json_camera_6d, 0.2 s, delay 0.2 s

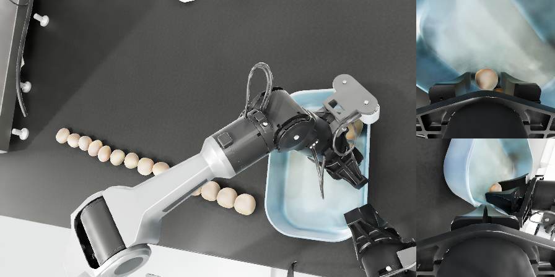R 231 110 579, 4 -55 83, -63 -66 -41, 0. L 223 25 666, 60 22 77, -46 -69 56, 49. Camera 693, -52 -23 -83
{"right": {"position": [0.231, 0.110, 0.579], "rotation": [-0.778, 0.506, 0.372, -0.627, -0.665, -0.406], "gripper": 0.000}, "left": {"position": [0.223, 0.025, 0.666], "rotation": [-0.652, 0.691, 0.312, -0.462, -0.689, 0.559], "gripper": 0.049}}

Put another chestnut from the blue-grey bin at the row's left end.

{"right": {"position": [0.231, 0.110, 0.579], "rotation": [-0.778, 0.505, 0.372, -0.626, -0.665, -0.407], "gripper": 0.000}, "left": {"position": [0.222, 0.028, 0.671], "rotation": [-0.663, 0.687, 0.298, -0.464, -0.690, 0.556], "gripper": 0.017}}
